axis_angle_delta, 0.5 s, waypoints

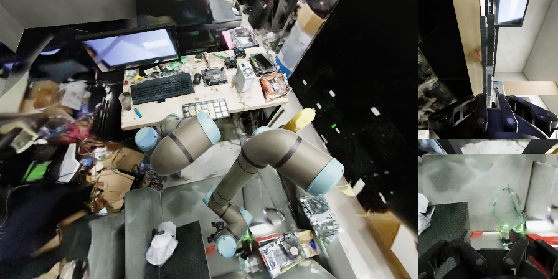R -477 -69 -59, 0 -1 -100, 16 -99 1, 88. L 214 7 18, 93 -38 0, 0 0 100, 18. Camera -338 11 971, 39 -3 -92, -3 -100 2

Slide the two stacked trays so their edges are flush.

right position: 0.0 0.0 0.0
left position: -3.1 -0.6 0.0; rotation: 0.98 -0.12 0.14 1.7; gripper: 2.7
